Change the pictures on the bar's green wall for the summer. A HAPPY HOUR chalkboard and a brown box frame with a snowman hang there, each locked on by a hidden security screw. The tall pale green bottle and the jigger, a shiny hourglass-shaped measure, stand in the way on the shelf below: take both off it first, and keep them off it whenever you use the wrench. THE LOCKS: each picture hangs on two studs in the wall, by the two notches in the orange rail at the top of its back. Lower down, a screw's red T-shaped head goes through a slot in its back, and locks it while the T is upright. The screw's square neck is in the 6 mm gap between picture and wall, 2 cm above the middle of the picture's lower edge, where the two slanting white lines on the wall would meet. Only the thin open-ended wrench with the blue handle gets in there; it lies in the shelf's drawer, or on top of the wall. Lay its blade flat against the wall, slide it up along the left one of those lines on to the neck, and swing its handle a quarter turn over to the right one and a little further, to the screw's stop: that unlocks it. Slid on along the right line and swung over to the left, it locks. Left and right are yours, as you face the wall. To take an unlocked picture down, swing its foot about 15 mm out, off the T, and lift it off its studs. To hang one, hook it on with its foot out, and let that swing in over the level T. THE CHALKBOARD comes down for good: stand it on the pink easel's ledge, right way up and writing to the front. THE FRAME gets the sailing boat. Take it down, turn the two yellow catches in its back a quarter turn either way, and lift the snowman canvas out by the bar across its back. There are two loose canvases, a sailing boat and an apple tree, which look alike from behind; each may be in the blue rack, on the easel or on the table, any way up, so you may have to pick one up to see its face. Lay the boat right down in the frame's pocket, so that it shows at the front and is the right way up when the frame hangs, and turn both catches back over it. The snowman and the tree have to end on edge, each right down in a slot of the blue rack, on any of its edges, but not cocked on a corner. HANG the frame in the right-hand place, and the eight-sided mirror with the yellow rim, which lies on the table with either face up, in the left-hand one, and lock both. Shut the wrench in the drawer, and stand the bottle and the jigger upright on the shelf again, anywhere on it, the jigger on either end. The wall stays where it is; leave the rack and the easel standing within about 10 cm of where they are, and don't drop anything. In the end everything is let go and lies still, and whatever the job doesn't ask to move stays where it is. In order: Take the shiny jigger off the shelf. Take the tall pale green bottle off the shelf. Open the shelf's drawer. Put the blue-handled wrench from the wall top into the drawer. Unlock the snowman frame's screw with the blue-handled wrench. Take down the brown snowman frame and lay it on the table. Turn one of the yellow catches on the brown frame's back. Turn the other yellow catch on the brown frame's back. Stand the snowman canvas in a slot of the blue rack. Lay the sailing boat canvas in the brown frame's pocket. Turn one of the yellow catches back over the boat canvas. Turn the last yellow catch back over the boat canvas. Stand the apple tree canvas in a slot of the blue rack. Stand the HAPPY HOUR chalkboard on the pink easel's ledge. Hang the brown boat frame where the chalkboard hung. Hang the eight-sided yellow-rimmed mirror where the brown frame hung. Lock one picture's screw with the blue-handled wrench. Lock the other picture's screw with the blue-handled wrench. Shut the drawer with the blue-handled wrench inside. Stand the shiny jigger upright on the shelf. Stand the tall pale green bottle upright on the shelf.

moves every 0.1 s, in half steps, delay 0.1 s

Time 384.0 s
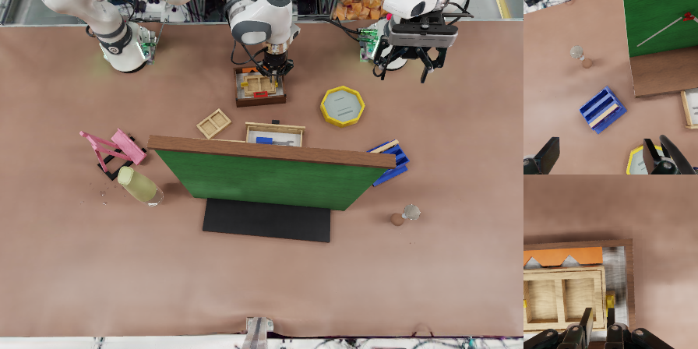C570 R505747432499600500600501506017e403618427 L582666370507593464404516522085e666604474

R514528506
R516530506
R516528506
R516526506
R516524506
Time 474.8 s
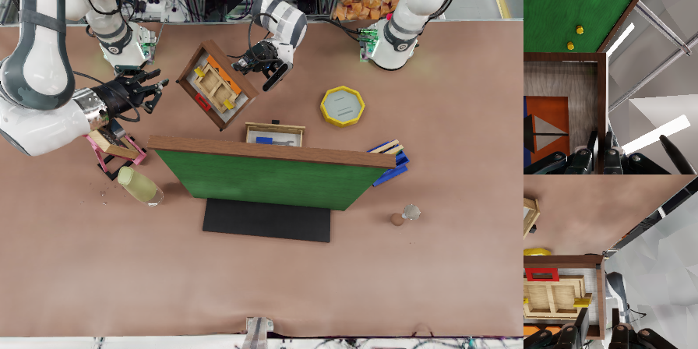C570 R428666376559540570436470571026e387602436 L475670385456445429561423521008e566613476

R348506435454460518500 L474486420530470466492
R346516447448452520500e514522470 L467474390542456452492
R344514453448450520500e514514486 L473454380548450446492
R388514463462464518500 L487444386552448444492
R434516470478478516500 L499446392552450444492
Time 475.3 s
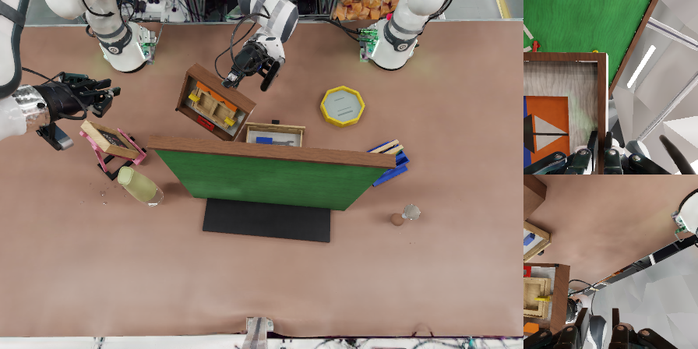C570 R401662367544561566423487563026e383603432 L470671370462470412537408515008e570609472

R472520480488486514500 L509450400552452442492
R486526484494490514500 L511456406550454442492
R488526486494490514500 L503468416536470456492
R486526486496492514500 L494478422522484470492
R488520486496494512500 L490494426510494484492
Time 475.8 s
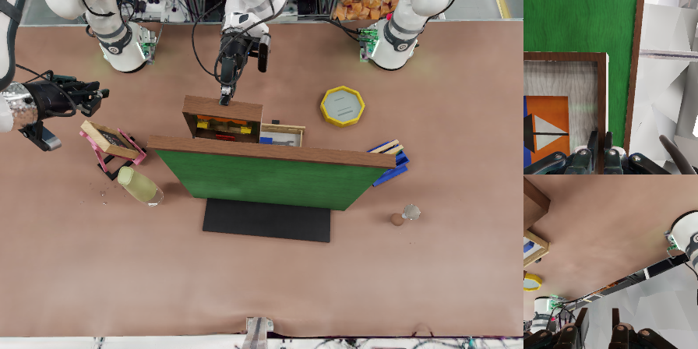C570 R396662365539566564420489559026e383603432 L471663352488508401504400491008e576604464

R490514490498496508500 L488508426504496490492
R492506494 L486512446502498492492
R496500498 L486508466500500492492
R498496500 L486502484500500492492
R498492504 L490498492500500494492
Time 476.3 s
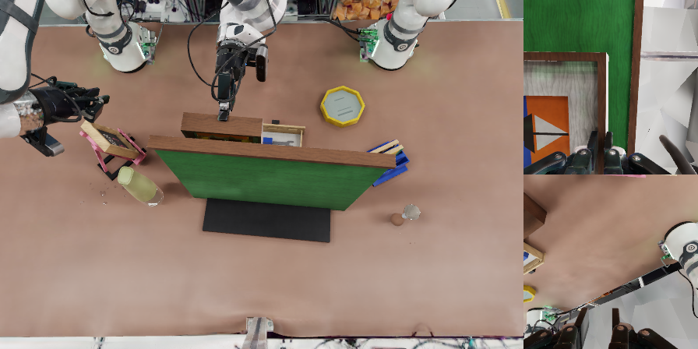C570 R395665363533569564419486557026e387606430 L471663342490512401501401488008e573607461

R500492504 L492494494
R500494504 L496494492
R502494506 L498496492
R502494506 L502498492
R502496504 L502500496
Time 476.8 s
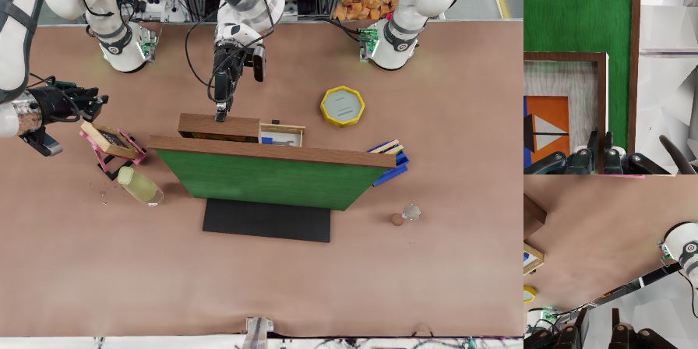C570 R395665363534569564419486557026e387606430 L470663342490512401499401488008e572607460

R502496504
R502496502
R504496502
R504498502
R504498502
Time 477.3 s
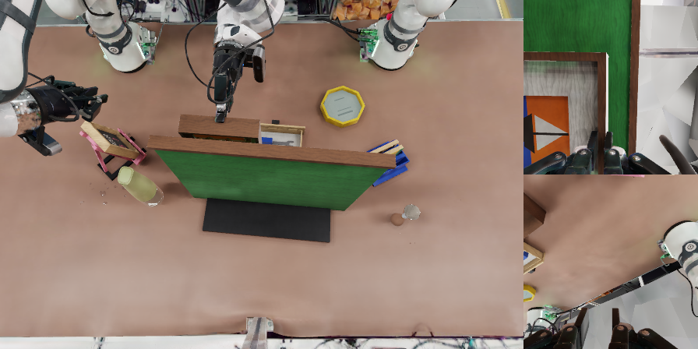C570 R394664363534569564419486557026e386606430 L470663341490512401498401488008e572608460

R504498502
R504500502
hold
hold
hold
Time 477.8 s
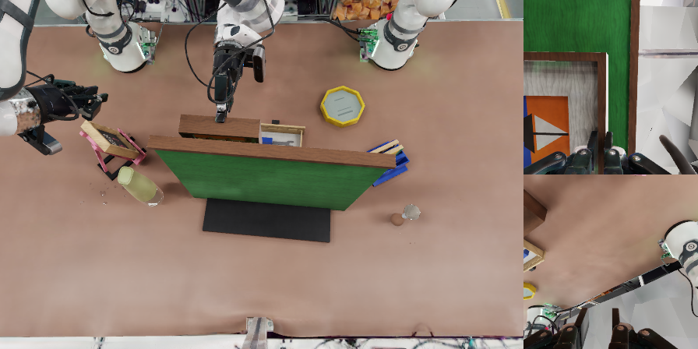C570 R395664364534568564419487557026e386605430 L470663341490512401498401488008e572608459

hold
L500500496
L500500490
L500500490
L500500484
L498500478
L498500476
L496500474
L494502472
L492504476
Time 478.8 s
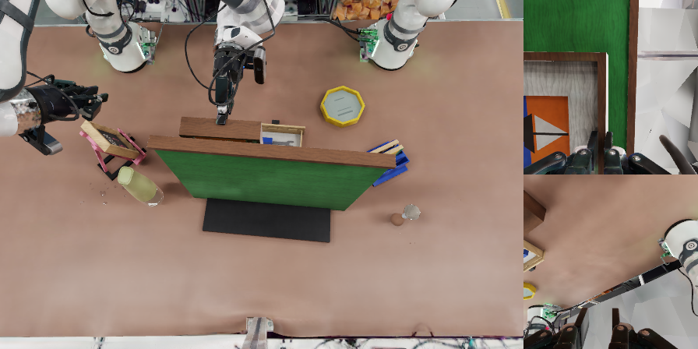C570 R395664364535568565419486557026e386605430 L471662339491512401499401488008e572608459

L492504476502504500492
L490504476
L490504478
L492502478
L492504480
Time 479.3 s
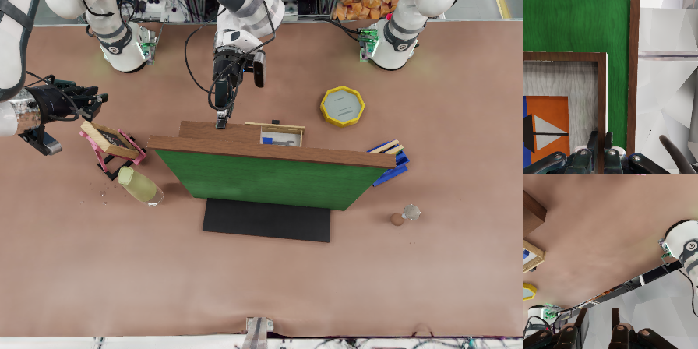C570 R395664364535568564419487558026e386605430 L470662337491512401499401488008e571609458

L492504480
L490504480
L490504480
L490502480
L492502480
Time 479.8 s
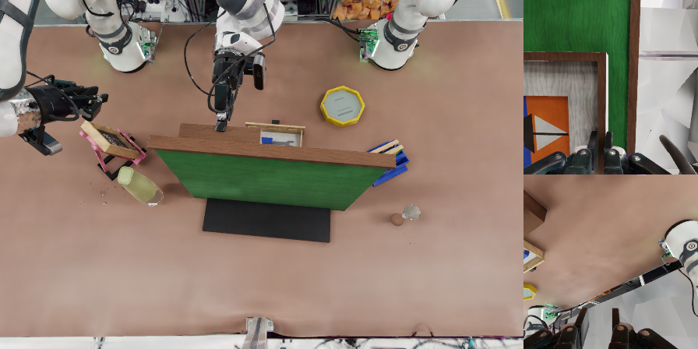C570 R395664364535568564419487558026e386605430 L470662335491512401499401488008e570609457

L492502480
L492504480
L492504478
L492504478
L492504482
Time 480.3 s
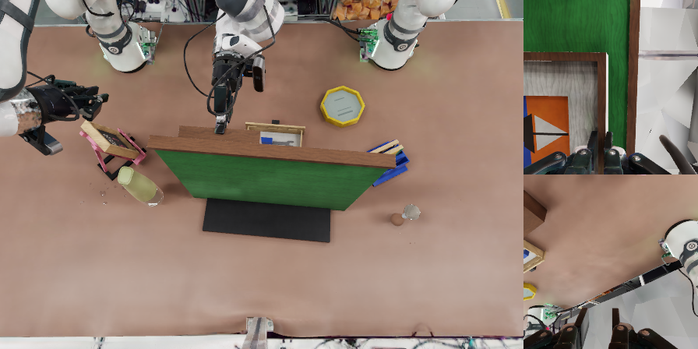C570 R395664364535568564419487558026e386605430 L470662333491512401499401488008e570610456

L492504484
L492504488
L494504490
L496502490
L498502492
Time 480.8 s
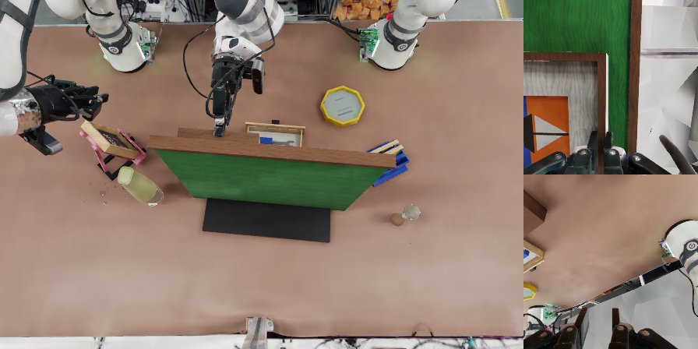C570 R395664364535568564419487558026e386605430 L469663332490512401499401488008e569611456

L500500494
L500500500
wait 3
L500500504
L500502508
L500506508
L500510508
L500512508
L500512508
L500508508
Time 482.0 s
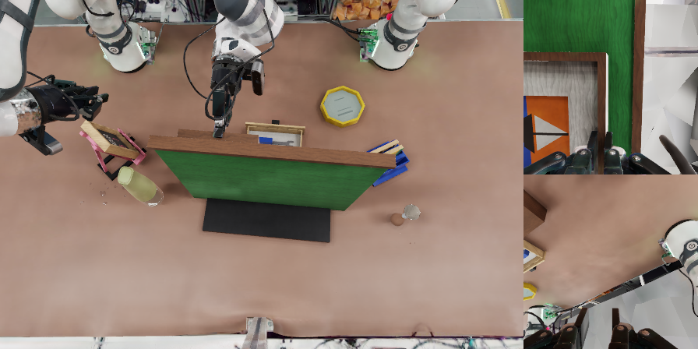C570 R395664364535568564419487558026e386605430 L469664332490513401498401487008e568611456

L502504508
L502502508
L502500508
L502500508
L502502506
L502502506
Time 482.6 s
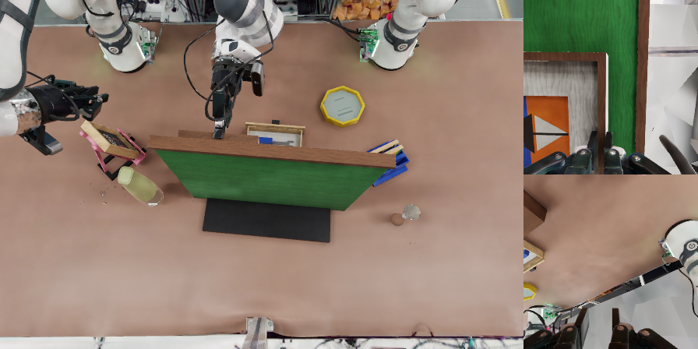C570 R395664364535568564419487558026e386605430 L469665332490513401498401487008e568611456

L502504506
L504506504
L506506502
L506506500
L506504500
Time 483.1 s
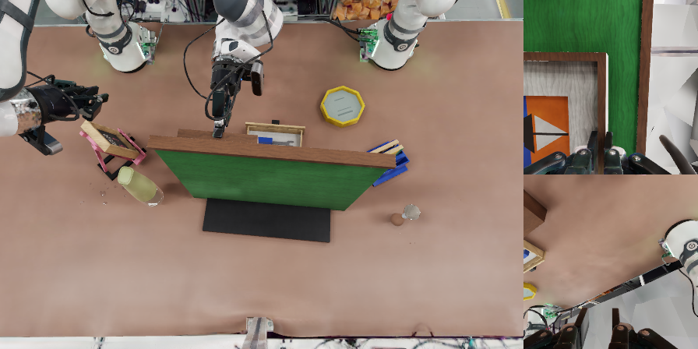C570 R395664364535568564419487558026e386605430 L468666333490513401499401487008e568612456

L504504500
L504504500
L504506500
L504508500
L504508500
L504508500
L504506500
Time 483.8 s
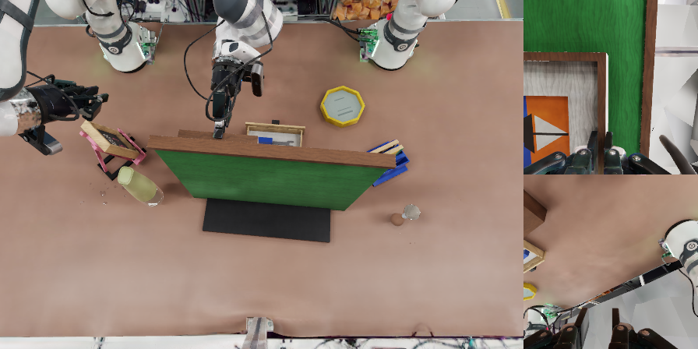C570 R395664364535568564419487558026e386605430 L468667333490513401499401487008e568612456

L504506500
L504506500
L504506500
L504504500
L504504500
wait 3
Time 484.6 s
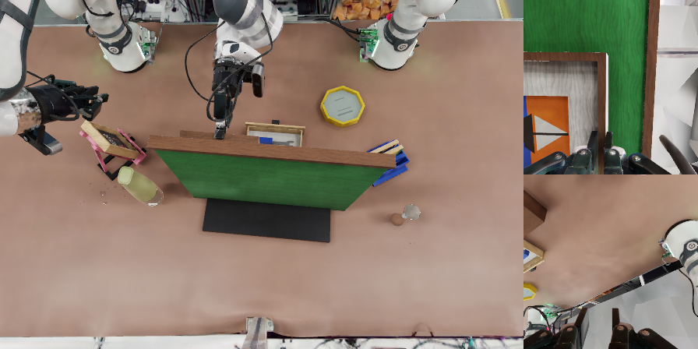C570 R395664364535568564419487558026e386605430 L469668333490512401499401488008e567612456

hold
hold
L500502500498500500492
L500502500494500502492
L500502500490500502492
L500504500488500502492
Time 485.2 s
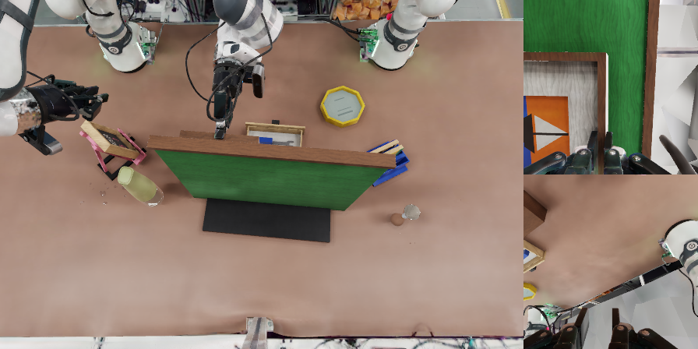C570 R395664364535568564419487558026e386605430 L469668333490511401499401489008e567612456

L500502500492500502492
hold
L500500500498500500530
L500500500500500500530
L500500500500500500530
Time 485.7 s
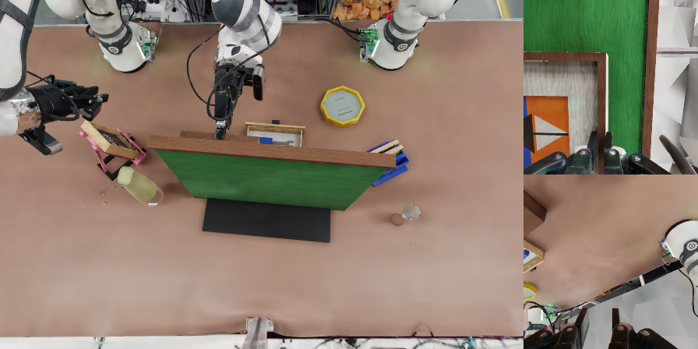C570 R395664364535568564419487558026e386605430 L469668333490506401500400494014e566613457

L500500500500500500519
L500502500500500500506
hold
hold
hold
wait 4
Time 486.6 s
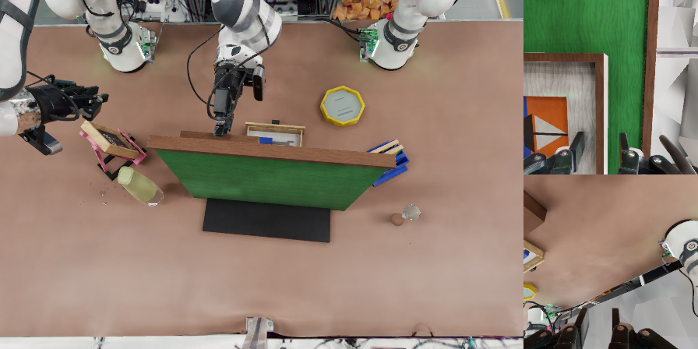C570 R395664364535568564419487558026e386605430 L469668333489506401499400494038e566613458

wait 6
L500500520
L502498540
L512500564502496504500
L526500582502492508500
L555516590506476520500
L579530590512464532500
L605554583516448548500
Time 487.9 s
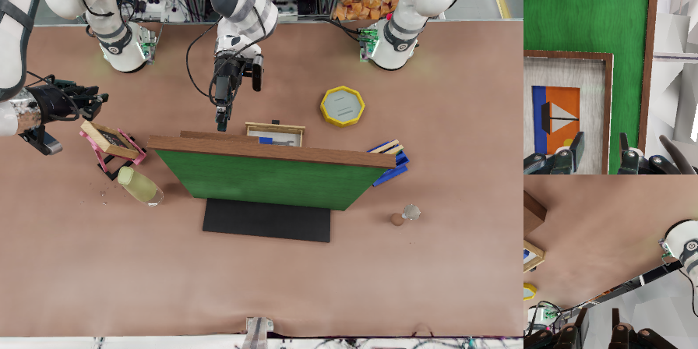C570 R395664364535568564419487558026e386605430 L470669344494503400506400496038e566612462

L618570577518436558500
L626580571520430564500
L626586567518428566500
L620588565518426566500
L616590563518426566500
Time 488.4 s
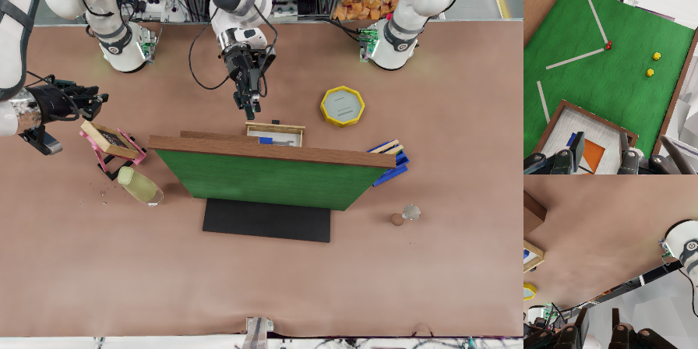C570 R395664364535568564419487558026e386605430 L492682357530517406545411498038e566612467

L610590565518424568500
L606590563518424568500e512490486
L606590565518424570500e526478480
L606586565518426570500
L612584569520426570500
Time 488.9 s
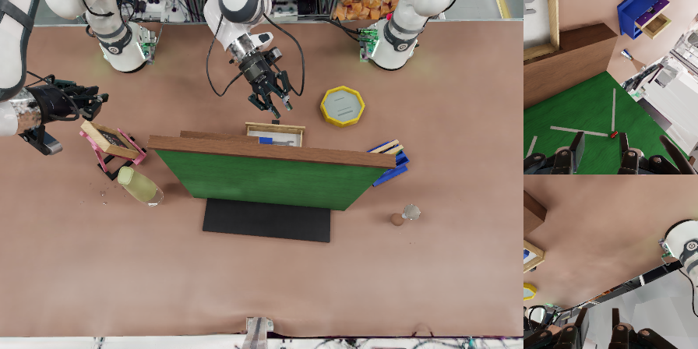C570 R395664364535568564419487558026e386605430 L513699369557543430575437523038e567611466

L616586575522426574500
L616584579522428576500
L617582583522428578500
L617582589524428580500
L613580595524428582500
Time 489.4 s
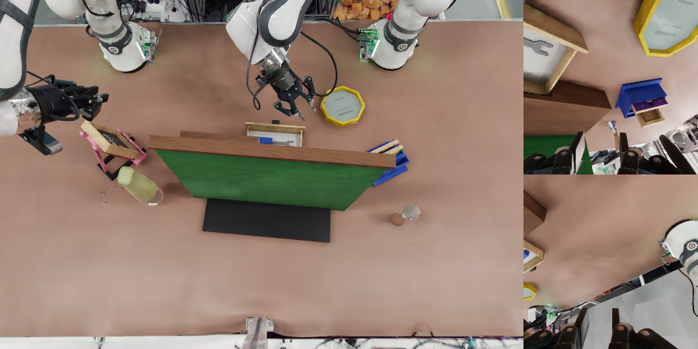C570 R395664364535568564419487558026e386605430 L533716377558571461576469557038e578604461

L611580597522428582500
L607576599522428582500
L589586589520440570500
L570594578518452558500
L536564558512470540500
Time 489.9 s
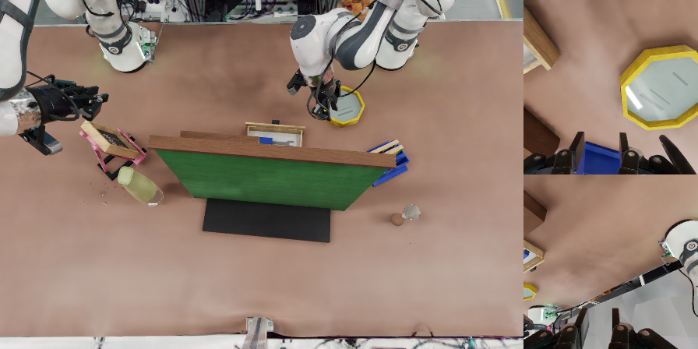C570 R395664364535568564419487558026e386605430 L555734388533594488553492584038e601594454

L508532538508484524500
L486502524504492514500
L476488514504496512500
L474484510502498510500
L476484510504498510500
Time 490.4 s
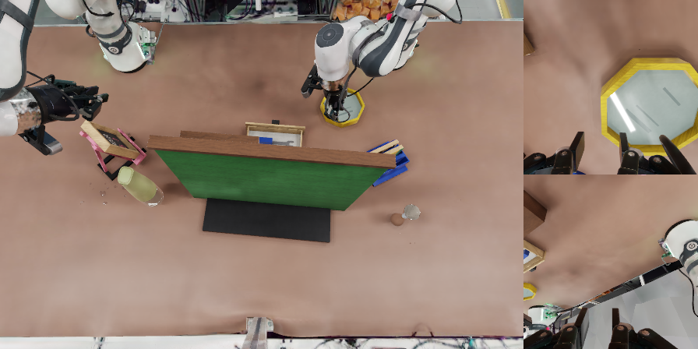C570 R395664364535568564419487558026e386605430 L561742393525597493546494589038e605593453

L480484510504498510500
L486486506502500508500
L496490502
L502496500
L508502502
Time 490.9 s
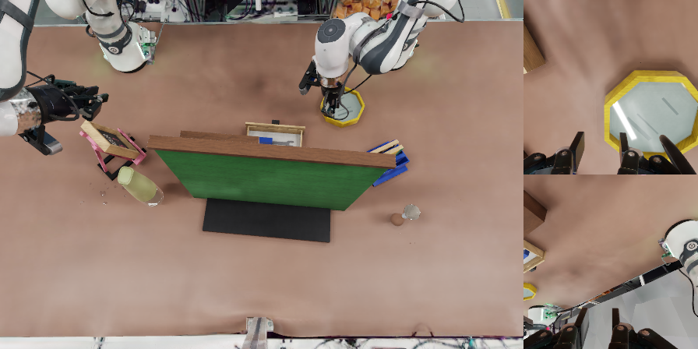C570 R395664364535568564419487558026e386605430 L557740394520598494545496589038e608593453

L508506502
L506506502
L502504500
hold
hold
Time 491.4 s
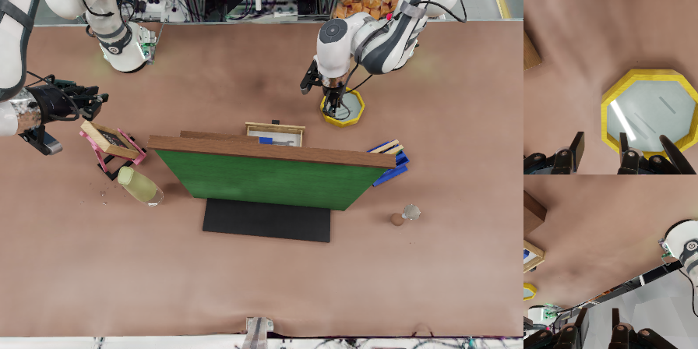C570 R395664364535568564419487558026e386605430 L558740395520598495546495589038e609593453

L500502496
L500502496
L500502496
L500502496
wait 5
L506520496
L510540494500500496500
L514554494
L516560492
L512552492
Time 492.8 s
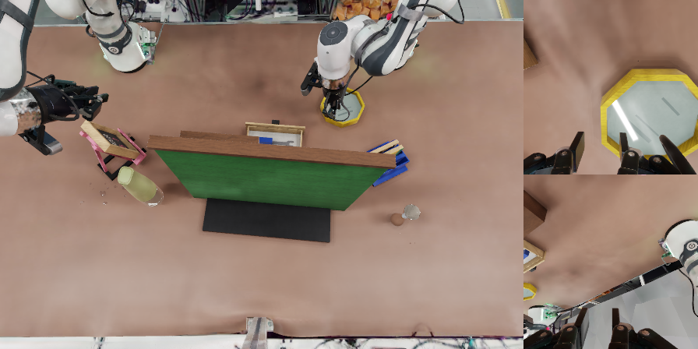C570 R395664364535568564419487558026e386605430 L559745394520598494547496588038e605594453

L508546494
L504538496
L502528498
L502526498
L500524498
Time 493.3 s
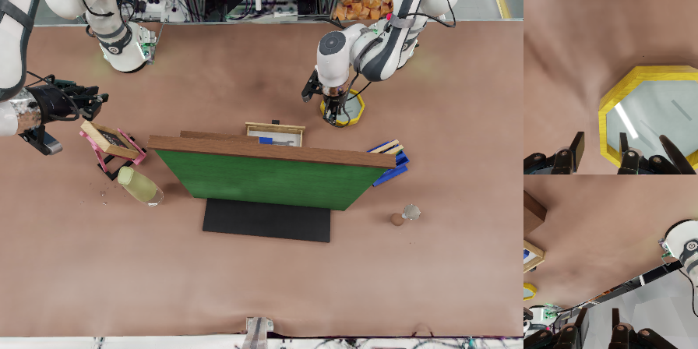C570 R395664364535568564419487558026e386605430 L561751394522597494547495588038e597596453

L500524500
L500522500
L500522500
L502520500
L500516500
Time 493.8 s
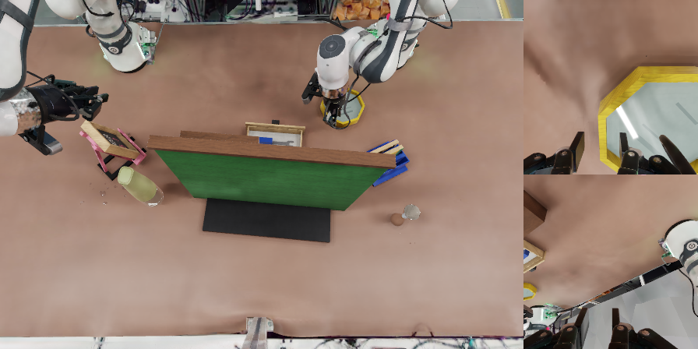C570 R395664364535568564419487558026e386605430 L561753393521597494547495588038e594597452

L500514500
L498510500
L498508502
L498508500
L498508500
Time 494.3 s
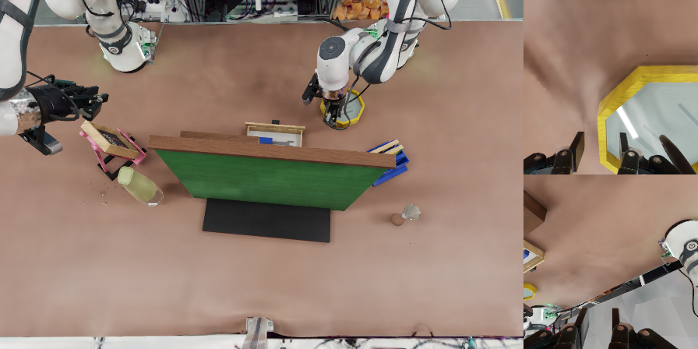C570 R395664364535568564419487558026e386605430 L561754393522597494547495588038e592597452

L498506500
L498506498
L498502498
L498500496
L496498496
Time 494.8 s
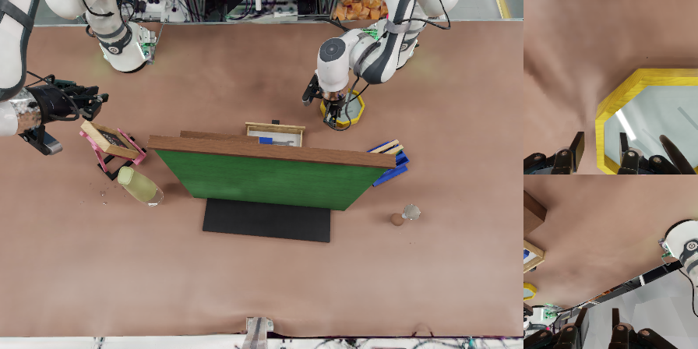C570 R395664364535568564419487558026e386605430 L562756394521598495546494589038e591598452

L496498496
hold
hold
hold
L502500502500500498462
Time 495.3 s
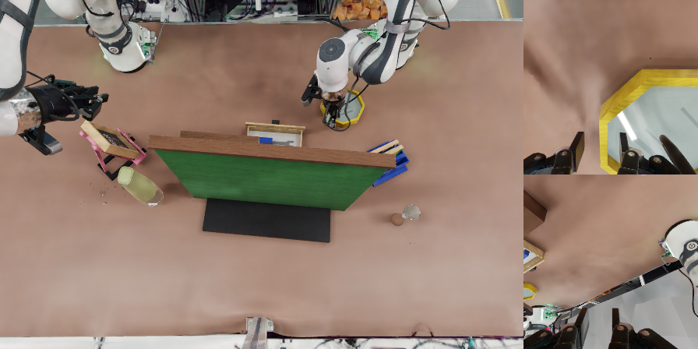C570 R395664364535568564419487558026e386605430 L561755393521598495546495589038e591598452

L502500502500500498462
L502500502500500500463
L502498502500500500479
L500498502500500500492
L502498502500500500492
